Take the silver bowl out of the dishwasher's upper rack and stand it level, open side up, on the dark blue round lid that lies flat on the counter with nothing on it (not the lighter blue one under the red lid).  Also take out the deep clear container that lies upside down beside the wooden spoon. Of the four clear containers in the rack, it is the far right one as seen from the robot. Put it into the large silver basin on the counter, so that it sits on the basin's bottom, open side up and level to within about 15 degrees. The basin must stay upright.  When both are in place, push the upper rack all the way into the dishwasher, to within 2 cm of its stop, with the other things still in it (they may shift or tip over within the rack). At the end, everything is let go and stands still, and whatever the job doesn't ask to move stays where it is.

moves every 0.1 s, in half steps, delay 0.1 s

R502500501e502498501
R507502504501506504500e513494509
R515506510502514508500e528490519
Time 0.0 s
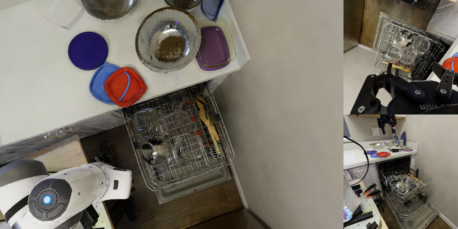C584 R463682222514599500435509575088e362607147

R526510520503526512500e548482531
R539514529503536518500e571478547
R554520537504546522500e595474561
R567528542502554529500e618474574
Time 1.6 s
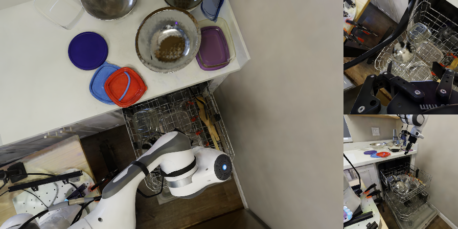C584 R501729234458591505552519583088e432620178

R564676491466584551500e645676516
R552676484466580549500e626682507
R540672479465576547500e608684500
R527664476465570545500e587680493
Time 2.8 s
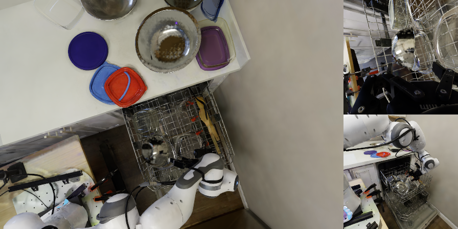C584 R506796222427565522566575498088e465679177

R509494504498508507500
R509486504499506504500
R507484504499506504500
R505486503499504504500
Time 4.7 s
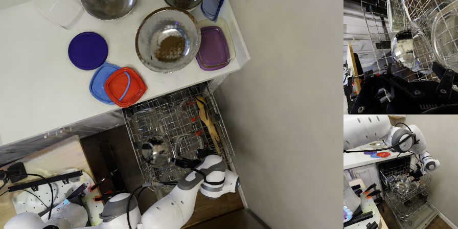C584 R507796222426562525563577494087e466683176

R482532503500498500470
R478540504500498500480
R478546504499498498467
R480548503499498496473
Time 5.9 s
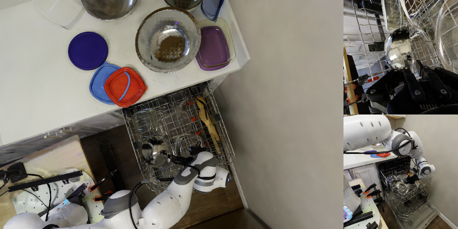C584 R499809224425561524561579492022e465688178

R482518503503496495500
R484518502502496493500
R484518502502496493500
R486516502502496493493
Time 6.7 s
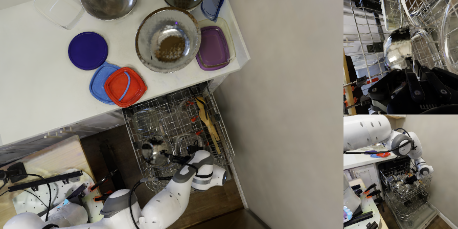C584 R496811225424561524561579492013e465688179

R493508498502496493488
R493504498503498495491
R493500496
R493498496
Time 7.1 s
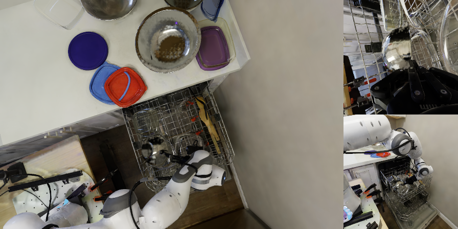C584 R496812225426562525563578494003e465687179

R495498495
R495498495
R495498495
R495500495
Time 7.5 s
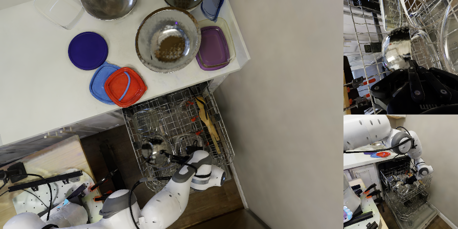C584 R496812225426563525564577495003e465686179

R495500495
R495500495
R495500495
R495500495
R495500495
R495500495
R495500495
R495500495
R495500495
R495500495
R495500497
R495500497
R495500497
R495500497
R495488497
R495476497
R495430497503492497496
R496388499509488494496
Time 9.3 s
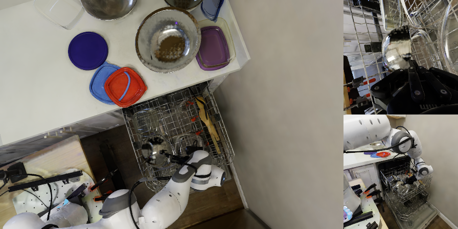C584 R496811225426563525564577494003e465684179

R497350503513484488496
R503328503515482486496
R505318503516482481496
R505318503518482481496
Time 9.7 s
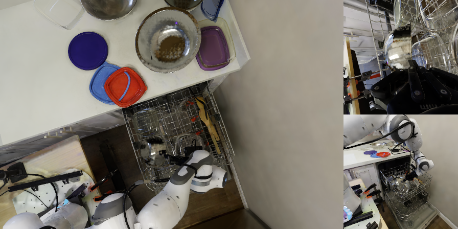C584 R495795225426564523566575504003e463669179

R505368503514488484496
R505416505509492489496
R505460505506496492496
R510486508505498495496
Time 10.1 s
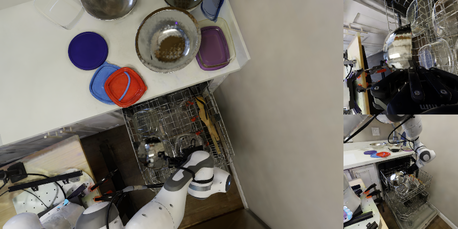C584 R494777224428567521569571512003e459652178

R517496510505500495496
R526494514504502493496
R526492514504502493496
R525492510502502493496
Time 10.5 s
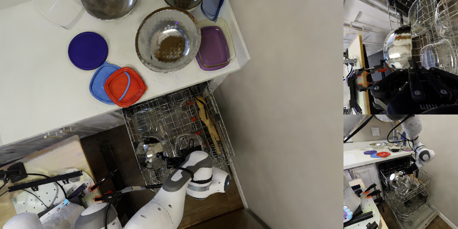C584 R493777224428567521569571513003e458651178

R521494507
R516496504
R507500504
hold
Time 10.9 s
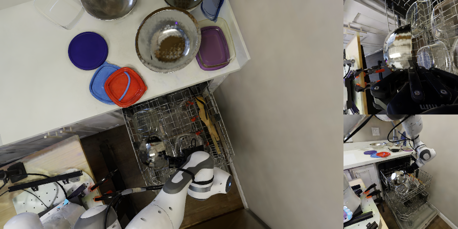C584 R496775225430568522571569514003e458650177

R499504502
R498504501
R498504501
R498504501
R498504501
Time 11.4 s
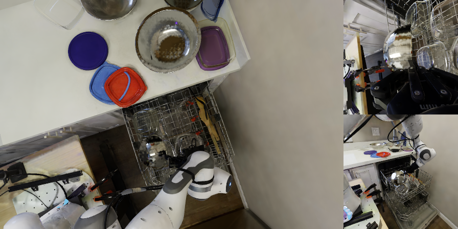C584 R496775225430568522572569514003e458650177

R498504501
R498504501
R498504501
R500504500
hold
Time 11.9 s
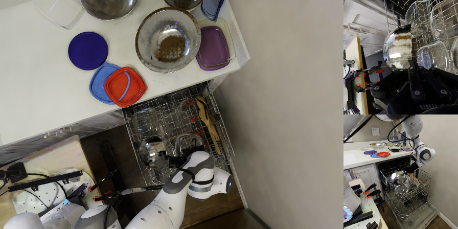C584 R496775225430568522571569513003e458650177

hold
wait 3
R491462506515492496496
R481424514530486490496
R470388519544480486497
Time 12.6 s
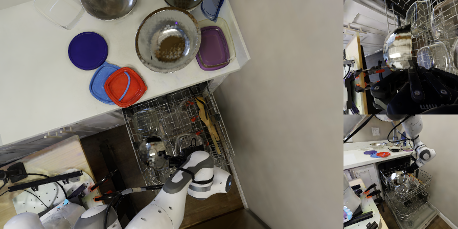C584 R495775226430568522572568516003e458649176

R459360517552478484497
R452348513553480483497
R445346511555480483496
R440352508556478485497
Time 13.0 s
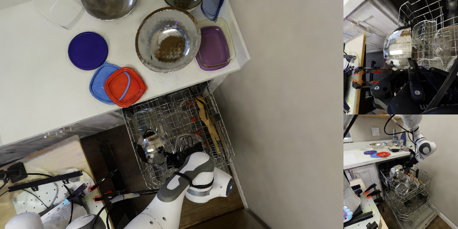C584 R494759231433568529573557538003e453639173

R438356509556478485497
R436358509554476485497
R436360509554476485497
R437362513556476485497
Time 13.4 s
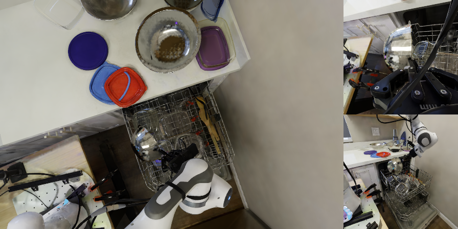C584 R489740234434565538572538559003e444627169

R438364515556478485497
R439372519556478485497
R437378521555480483497
R436388530555480481497
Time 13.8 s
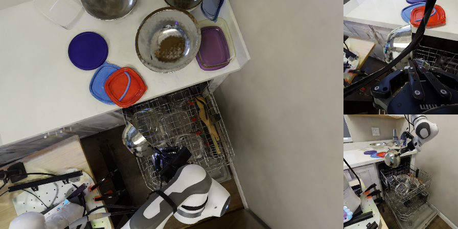C584 R484722238434560546565516574003e435619166

R433394535555480481497
R431402542554482479497
R428408547554482479497
R426420549554486477497
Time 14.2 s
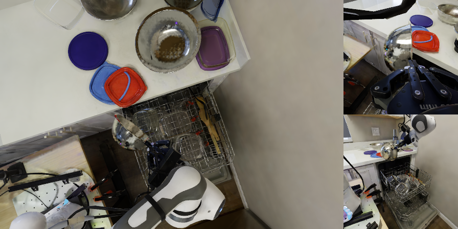C584 R477709246434554553557490581003e427614166

R427428551552486478497
R441446535540492481497
R442456539538494481497
R442462547540494479497
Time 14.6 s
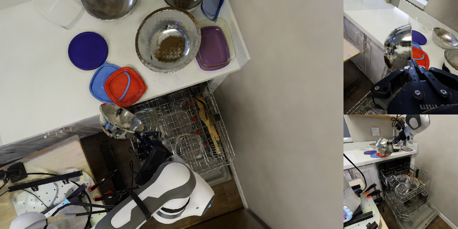C584 R468700254434547559548466581003e420610167

R449470543536496482497
R448478552535498478497
R446484560537500475497
R450488559535500476497
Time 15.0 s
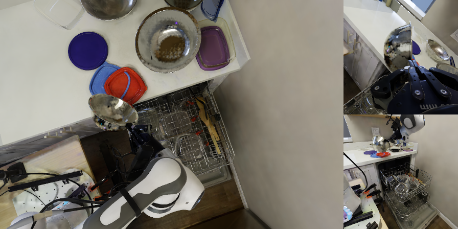C584 R461696262435542564541449576003e416608168

R445494563535500476497
R443498565535502476497
R446500567535504476497
R444506569533504476497
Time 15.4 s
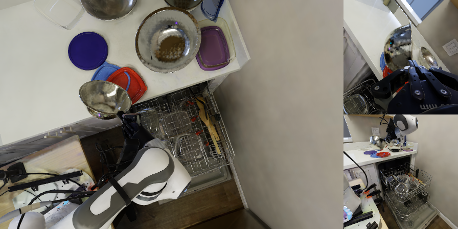C584 R453695273437536569534434567003e412607170

R444510569532504475497
R445512571532504475497
R458510553526506481497
R460512552524506481497
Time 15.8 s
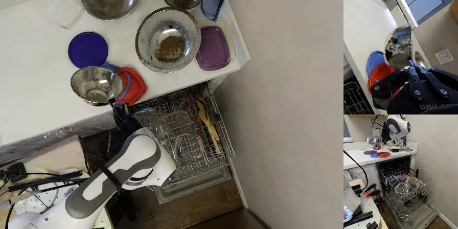C584 R444697285440531573527421556003e411607172

R463516556526506481497
R460518567530506479497
R468518556524504483497
R464522559526504482497
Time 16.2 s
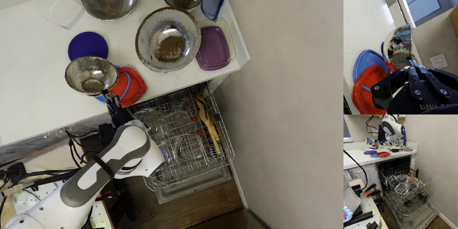C584 R437699293442528577520414546003e410607174

R466524565528504482497
R464524574530506481497
R474520557524506487497
R475520561523504485497
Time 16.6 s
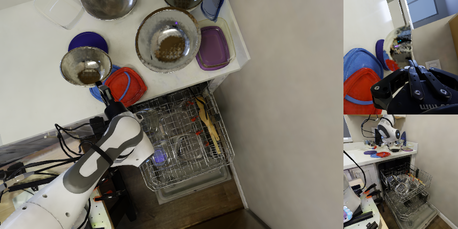C584 R430702302444523580513408536003e413609177

R477520568527504484497
R475520577528506482497
R469526585529506484497
R468530589529504484497
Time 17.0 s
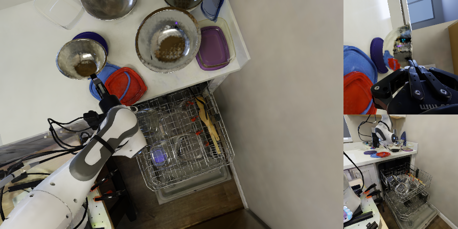C584 R424705311446518582506404525003e418612181

R475528582527504484497
R478536581525506485497
R485540575522506488497
R489538565518506489497
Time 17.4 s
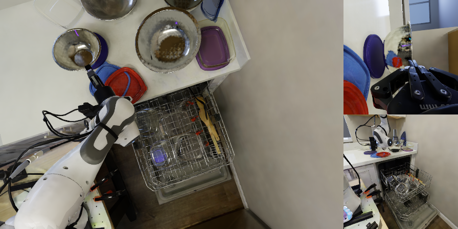C584 R417709321446512583500401514002e424618187

R496540553512506492497
R505540542509506494497
R509538533507506496497
R511534526505506496497
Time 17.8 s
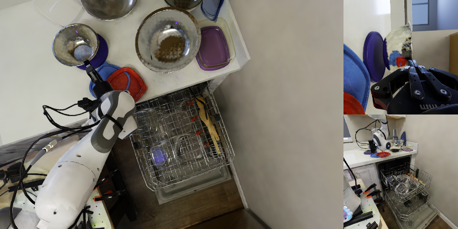C584 R414715327446510584497400509002e430624192

R512530522503506497497
R513522517503506495497
R514520515503506495497
R513520511503506495497
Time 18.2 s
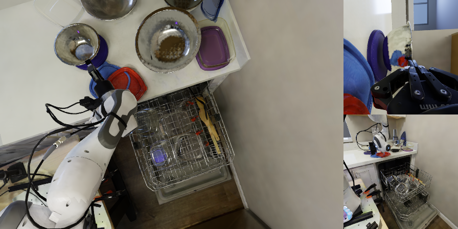C584 R414719329446508584498400508002e433628194

R513522509503506495497
R512526507501506496497
R512520507501506496497
R513514509501506496497
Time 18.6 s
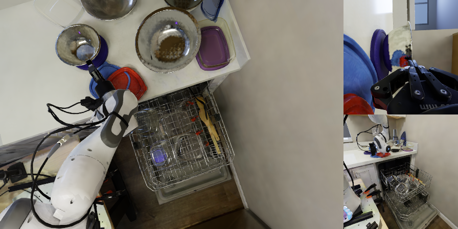C584 R414721329447508584497400508002e434629195

R512510507503506495497
R512510507501504496497
R512508505501504496497
R512508505501504496497
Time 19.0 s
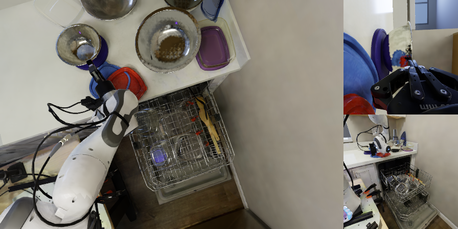C584 R414721330447508584497400508002e434630195

R509508504501504496497
R507508502
R504506501
R502506499
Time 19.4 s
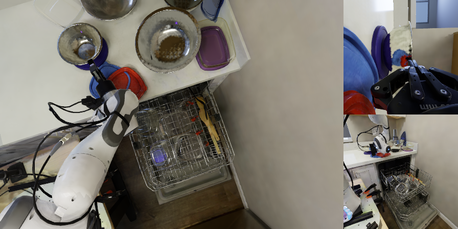C584 R415722331448508585496400507002e434630196

R501504498
R501504498
R501504498
R501504498
R499504498
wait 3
R498502499500500500523
R498502499500500500523
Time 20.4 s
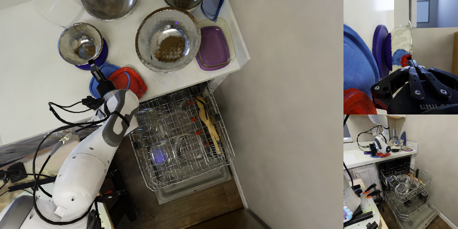C584 R416722331449509585496400508003e434630196

R498500499500500500522
R496494499502500501513
R496492501
R496490501
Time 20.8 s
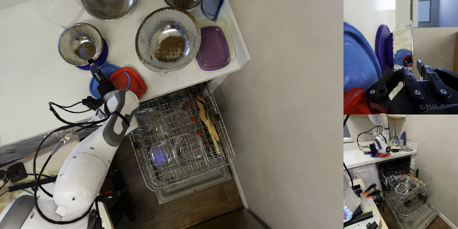C584 R416724330449510586495400508026e434630196

R498492499
R498492499
R499492498
R499492498
R499492498
R499494498
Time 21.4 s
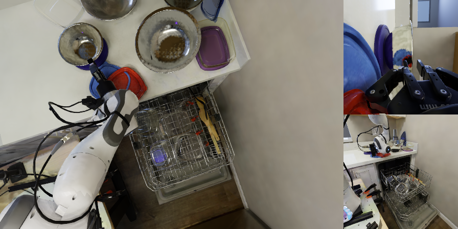C584 R416723331449509586495400508026e434630196

R511494478
R524494458
R540490435498496494500
R552486417495492489500
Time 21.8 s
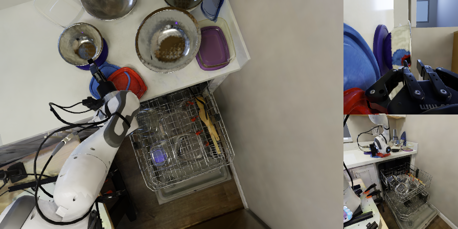C584 R417723329449508586496400507026e434630195

R558480408493484481492
R557476404489480476492
R551474407485480477494
R550472410483478476494
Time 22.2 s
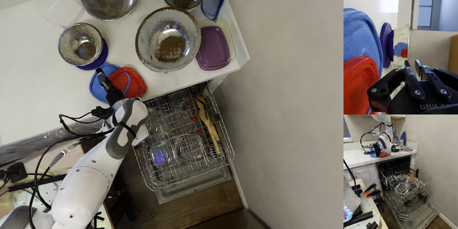C584 R426721319446512583487401506018e433625189

R548472408482478474494
R549474408482478474494
R551474407482478474494
R553476407482478474494
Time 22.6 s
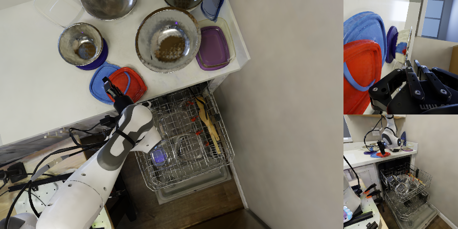C584 R435717308440524576473404508011e429619184

R552478411485480475500
R539482431486484481500
R534484443488488485494
R530488450488488487494
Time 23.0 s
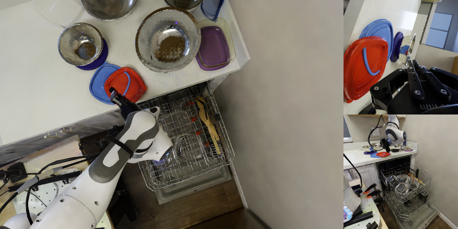C584 R442714297437534570461409509005e425615180

R529490455488490487500
R531488461489490489500
R528488465489492491500
R526490472492494492500
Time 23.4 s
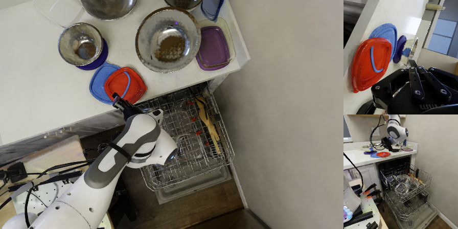C584 R445713292436540566454412509000e423614178

R524490475492494492500
R522492475492494494500
R522492475492494494500
R522492475492496494500
